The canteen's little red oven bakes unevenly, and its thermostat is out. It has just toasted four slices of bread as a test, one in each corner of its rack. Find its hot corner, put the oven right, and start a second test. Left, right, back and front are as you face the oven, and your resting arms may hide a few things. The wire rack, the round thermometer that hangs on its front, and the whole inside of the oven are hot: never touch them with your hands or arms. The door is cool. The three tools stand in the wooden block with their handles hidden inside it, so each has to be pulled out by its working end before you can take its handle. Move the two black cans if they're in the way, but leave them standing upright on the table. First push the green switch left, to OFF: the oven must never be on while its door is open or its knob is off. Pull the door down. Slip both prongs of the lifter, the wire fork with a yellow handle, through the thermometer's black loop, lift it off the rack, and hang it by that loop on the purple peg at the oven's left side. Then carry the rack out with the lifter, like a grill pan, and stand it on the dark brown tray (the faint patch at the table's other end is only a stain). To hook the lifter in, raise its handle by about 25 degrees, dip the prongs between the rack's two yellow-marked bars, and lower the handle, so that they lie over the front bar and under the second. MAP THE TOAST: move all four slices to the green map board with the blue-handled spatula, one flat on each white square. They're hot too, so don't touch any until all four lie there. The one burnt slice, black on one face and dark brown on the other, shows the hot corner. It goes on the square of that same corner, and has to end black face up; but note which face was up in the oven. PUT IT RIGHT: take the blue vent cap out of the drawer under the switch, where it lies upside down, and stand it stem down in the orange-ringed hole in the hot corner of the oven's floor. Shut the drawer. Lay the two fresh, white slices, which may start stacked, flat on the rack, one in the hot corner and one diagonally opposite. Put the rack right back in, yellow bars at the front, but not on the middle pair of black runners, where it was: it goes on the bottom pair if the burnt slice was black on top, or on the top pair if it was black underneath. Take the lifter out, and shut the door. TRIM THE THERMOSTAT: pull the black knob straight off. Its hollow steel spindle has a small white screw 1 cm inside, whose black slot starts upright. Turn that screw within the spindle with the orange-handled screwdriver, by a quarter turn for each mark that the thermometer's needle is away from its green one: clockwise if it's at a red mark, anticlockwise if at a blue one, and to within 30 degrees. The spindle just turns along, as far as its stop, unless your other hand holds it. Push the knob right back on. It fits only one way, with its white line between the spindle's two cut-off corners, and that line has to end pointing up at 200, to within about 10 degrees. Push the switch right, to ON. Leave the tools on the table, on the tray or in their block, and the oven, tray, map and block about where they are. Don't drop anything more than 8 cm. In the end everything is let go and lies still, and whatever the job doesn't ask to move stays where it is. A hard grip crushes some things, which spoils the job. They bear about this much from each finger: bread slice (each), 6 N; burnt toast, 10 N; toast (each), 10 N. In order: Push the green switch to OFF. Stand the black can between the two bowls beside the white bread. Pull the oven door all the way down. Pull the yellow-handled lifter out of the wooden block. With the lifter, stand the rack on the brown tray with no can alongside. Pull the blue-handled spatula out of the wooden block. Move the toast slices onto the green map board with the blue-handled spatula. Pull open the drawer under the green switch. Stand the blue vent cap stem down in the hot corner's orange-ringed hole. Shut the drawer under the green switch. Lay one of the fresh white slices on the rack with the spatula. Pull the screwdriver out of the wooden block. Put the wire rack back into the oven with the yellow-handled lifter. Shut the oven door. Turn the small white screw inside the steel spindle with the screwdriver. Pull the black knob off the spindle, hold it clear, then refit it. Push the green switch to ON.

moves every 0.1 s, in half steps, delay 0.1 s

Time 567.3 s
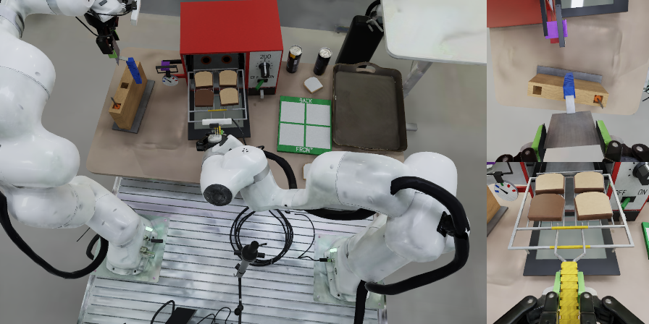C567 R484745380496560580600500506020e593659294 L404710435500600500508500400063e392658318

R549428468500490502490
R559424465500490500490
R563422469498490500490
R563424471498490500490
R566424479498490500490
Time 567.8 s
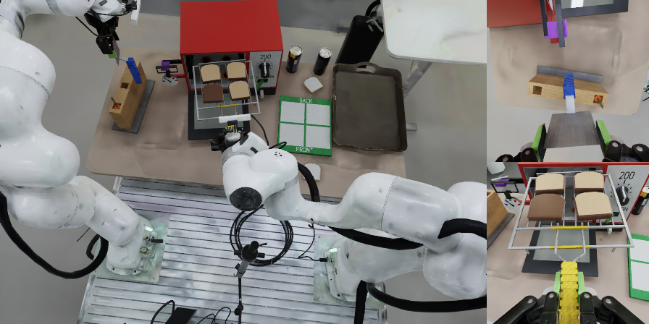C567 R498724373488559580599501514020e613660277 L404710435500600500508500400063e392658318

R569426486500490500490
R575434502498492500490
R578438516498494500490
R571454524
R559466522
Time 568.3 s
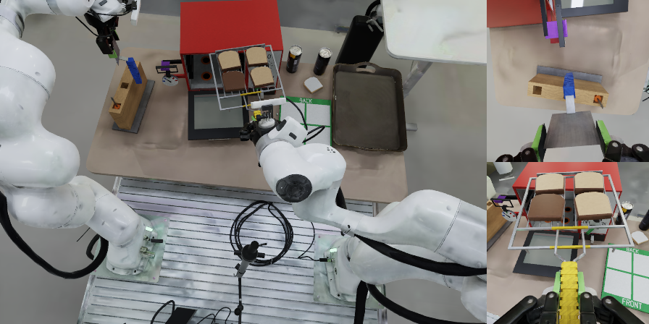C567 R518706374484559579598501519020e631666266 L404710435500600500508500400063e392658318

R551474523
R551472529
R554476534
R554482534500496500490
R552482536
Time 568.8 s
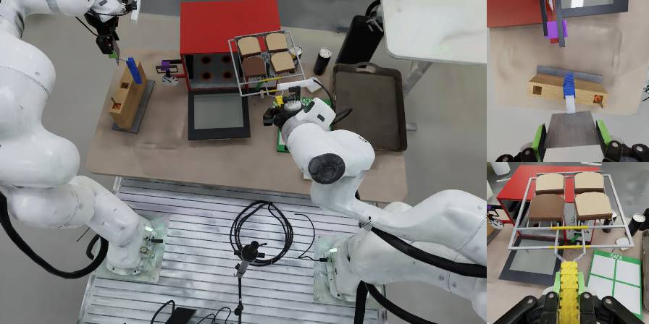C567 R532700382484559579598500519020e639670262 L404710435500600500508500400063e392658318

R555484538
R553486542
R551490545
R551492545
R551494545
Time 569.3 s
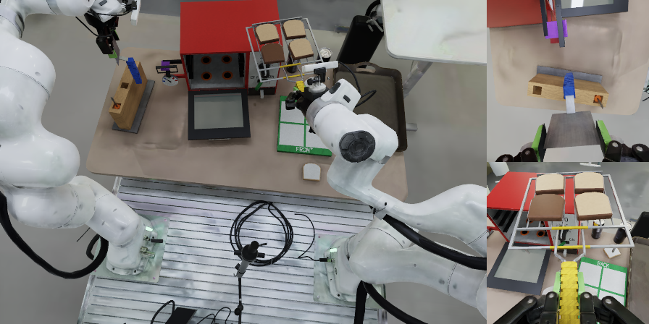C567 R545697391484559579598500520020e642673261 L404710435500600500508500400063e392658318

R551496545
R551498545
R551498545
R551500547
R550502549500496500490
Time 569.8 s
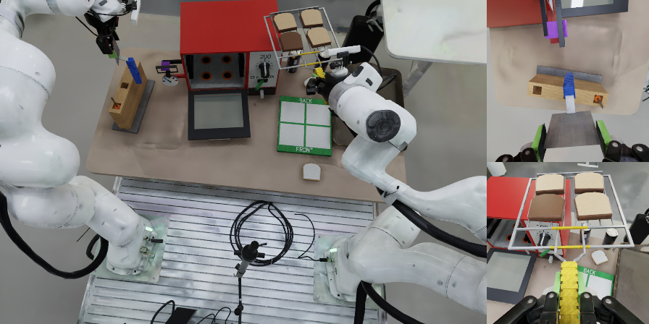C567 R560697404484559579598500520020e644673262 L404710435500600500508500400063e392658318

R550504549
R550506549
R549506547502496500490
R550508549
R550510549500496502490
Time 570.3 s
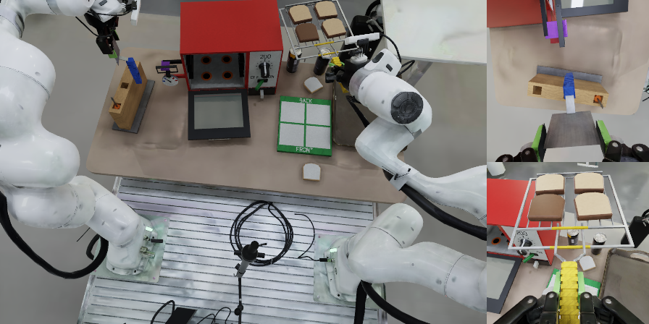C567 R574699415482559578597500522020e646673265 L404710435500600500508500400063e392658318

R549512547500494502490
R547512545500494502490
R549516543502494500490
R549518545502494500490
R549518545500492502490
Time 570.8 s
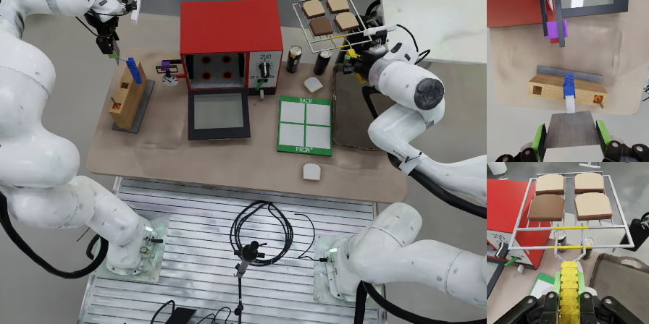C567 R588704426479559578597500526020e649673271 L404710435500600500508500400063e392658318

R549520543500490502490
R549520541500490500490
R551522539502492502490
R552524535502490502490
R550526533502488502490
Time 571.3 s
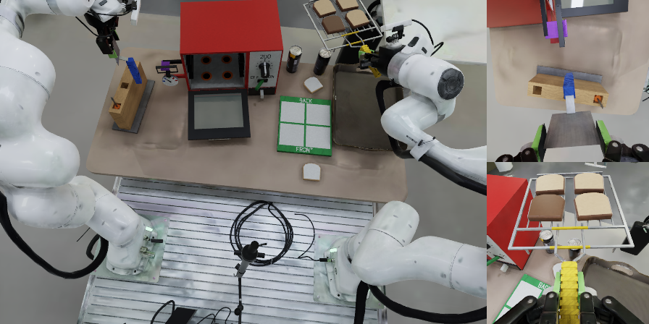C567 R602710435474559576595500533020e656676277 L404710435500600500508500400063e392658318

R552528531500488502490
R551528529502486502490
R553532526502484500490
R553534524500484502490
R555534520500484502490
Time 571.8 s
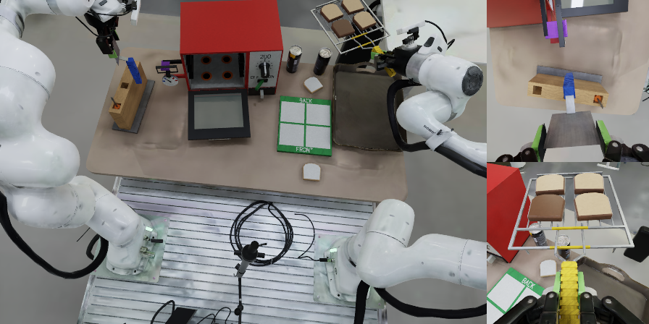C567 R616719441464559573590501544020e667686283 L404710435500600500508500400063e392658318

R552534516502482502490
R552538512502482502490
R553540506500480502490
R551540502500476502490
R550538500502476502490
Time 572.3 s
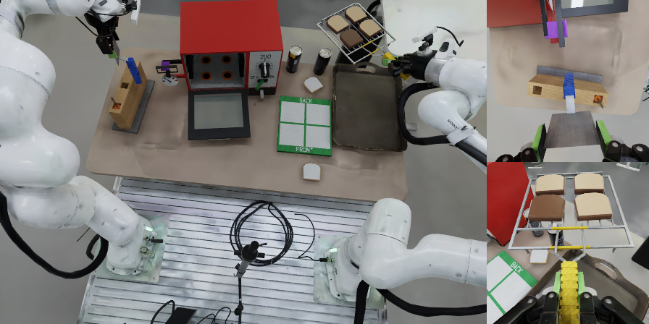C567 R630730443452559565581501558020e678703285 L404710435500600500508500400063e392658318

R550542497502476502490
R549542491502476502490
R547540489502476502490
R546540483502474504490
R542542477500472502490
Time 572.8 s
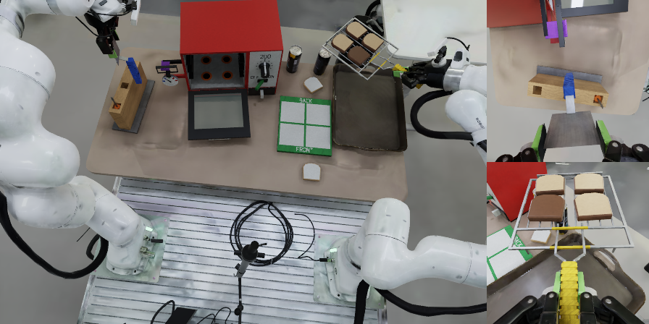C567 R642742440438557554567501574020e685720286 L404710435500600500508500400063e392658318

R542538477500474502490
R541538473502474502490
R537540470502472502490
R535536470502474504490e501504510
R535536468502474504490e499492512
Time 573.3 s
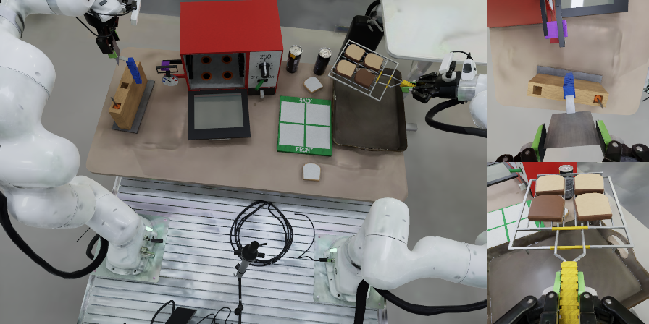C567 R653753431426556538547501588020e687728288 L404710435500600500508500400063e392658318

R534536462500472502490
R532534464500474500490
R531530470502478502490
R523528473502480502490e500494518
R523524473500482502490e498484518
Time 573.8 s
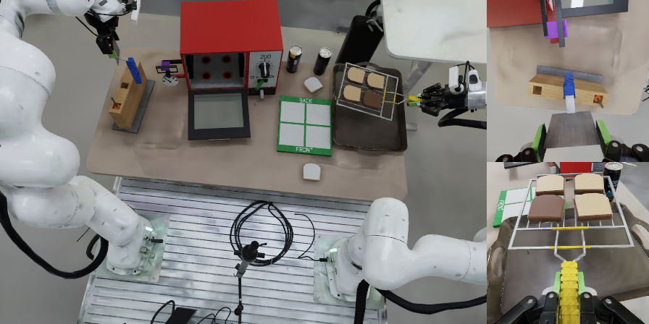C567 R660763421419555522527500596020e687729291 L404710435500600500508500400063e392658318

R520516480500484502490
R511510489500488500490
R509512493500492502490
R509510493502494502490
R511508489500494502490e497486508
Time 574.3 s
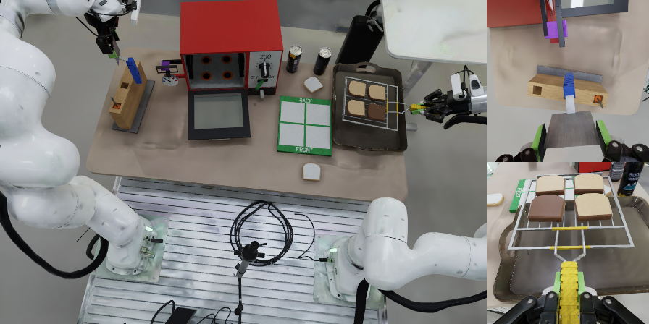C567 R664767417417554514517500599020e687728294 L404710435500600500508500400063e392658318

R509506493500494500490e497482510
R507504493500494500490
R506504495500494500490
R507506493500494502490
R504502500
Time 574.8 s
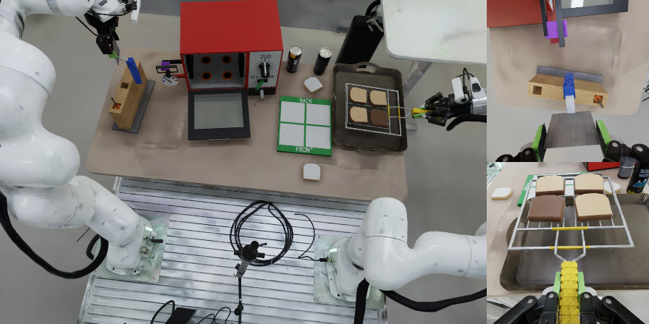C567 R666769415417555509512501599020e686727295 L404710435500600500508500400063e392658318

R500498504
R498498504
hold
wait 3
R502520504502500498490 L507494473500502496490
R507544507501500494490 L514490446497506490490
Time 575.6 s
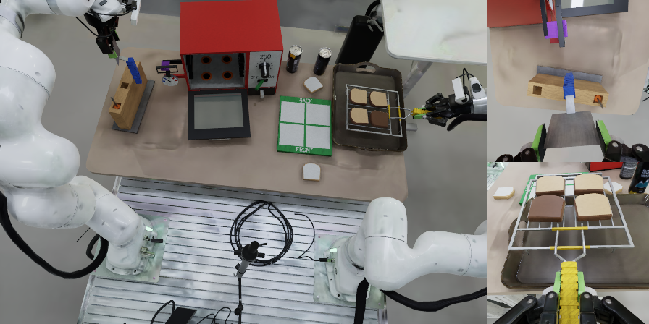C567 R666769415417554509511500599020e686727296 L404709434501600499507499400063e390658317

R507556507499500492490 L533490434494510483490
R503548508 L546496445492510481490
R505536506499500494490 L554502458490508481490
R504526504501500492490e498486502 L559502469490508479490
R500518502501500490490e498478498 L564502479491506477490
